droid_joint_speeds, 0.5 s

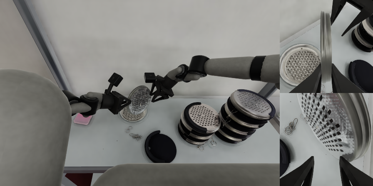R joints -65 33 -78 -82 28 11 -47, 507 -11 148, -4 54 -84, 99 13 4, 38. L joints -27 75 -53 -125 60 10 -12, 457 102 173, 46 -72 -52, -73 -64 23, 14. Torso joints 710. Base. Camera 65 63 618, 71 -2 -71, -1 -100 2

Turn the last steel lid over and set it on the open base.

[0.18, -0.19, 0.12, -0.03, 0.42, 0.56, 0.65, 0.45, 0.14, 0.00, 0.02, 0.11, 0.81, -0.09, 0.08, 1.00, 0.000, 0.000, 0.000, -0.002]
